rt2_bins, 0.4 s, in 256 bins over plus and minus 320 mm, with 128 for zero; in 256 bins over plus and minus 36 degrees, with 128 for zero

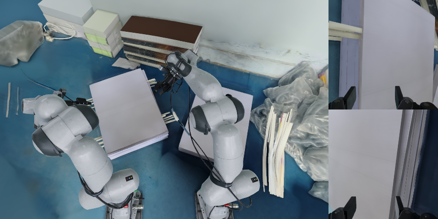R 605 65 182, -33 62 -71, 34 -62 -70, 61. L 512 519 177, 38 -62 -69, 28 -63 72, 61. Camera -86 21 1237, 47 0 -88, -1 -100 -1

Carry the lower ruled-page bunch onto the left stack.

0 128 127 130 128 128 128 81 127 131 133 129 128 128 81
